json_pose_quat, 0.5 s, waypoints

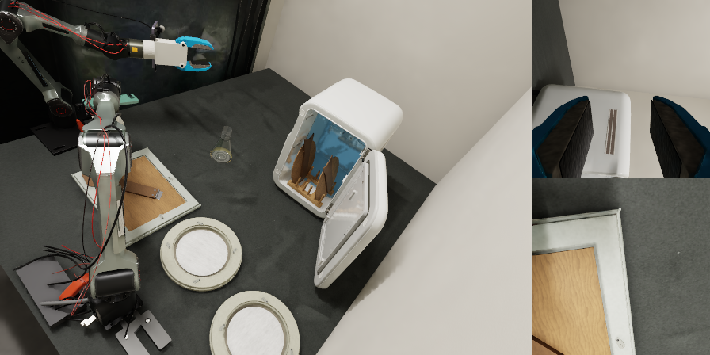R 106 127 36, 6 12 -99, 99 12 7, 23. L 460 253 322, 97 -23 2, 1 12 99, 49. Camera -44 -707 863, 52 50 -69, 83 -50 27
{"right": {"position": [0.106, 0.127, 0.036], "rotation": [0.018, -0.661, -0.747, -0.063], "gripper": 0.023}, "left": {"position": [0.460, 0.253, 0.322], "rotation": [0.586, 0.522, 0.467, 0.408], "gripper": 0.049}}

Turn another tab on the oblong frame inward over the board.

{"right": {"position": [0.110, 0.126, 0.030], "rotation": [0.018, -0.661, -0.748, -0.063]}, "left": {"rotation": [0.585, 0.523, 0.464, 0.411], "gripper": 0.050}}
